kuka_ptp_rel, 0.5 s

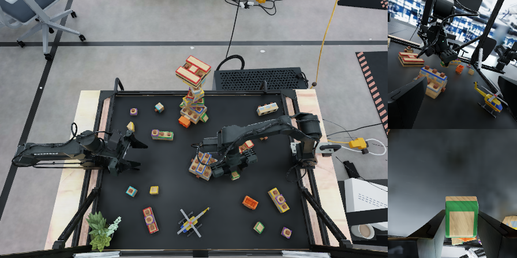R joints 0 112 78 -68 -27 66, -76 -151 62, -46 -18 -87, 35 -94 1, 31. L joints 3 2 0 3 12 -21, -27 217 181, -17 -98 1, -92 16 36, 80. Camera -295 17 1010, 41 0 -91, 0 -100 0

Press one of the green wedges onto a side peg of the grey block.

R: PTP_REL {A1 1.30, A2 -4.33, A3 -2.36, A4 2.08, A5 2.03, A6 -4.17}
R: GRIP(0.0)
